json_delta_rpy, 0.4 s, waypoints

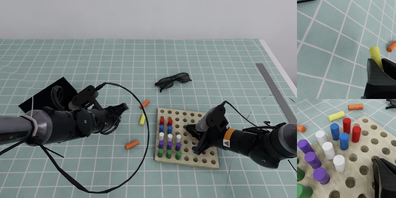R 331 -114 25, 58 60 -55, 71 -70 -1, 0. L 361 121 50, 61 -26 -75, 27 -82 51, 12. Camera 25 32 554, 63 -2 -78, -2 -100 2

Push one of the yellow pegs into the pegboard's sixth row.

{"right": {"position": {"x": -1.7, "y": -1.8, "z": -4.0}, "rotation": {"roll": -1.6, "pitch": 1.9, "yaw": 0.0}}, "left": {"position": {"x": 9.3, "y": -40.2, "z": 20.0}, "rotation": {"roll": -13.5, "pitch": 13.1, "yaw": 5.7}, "grip": 0.00}}
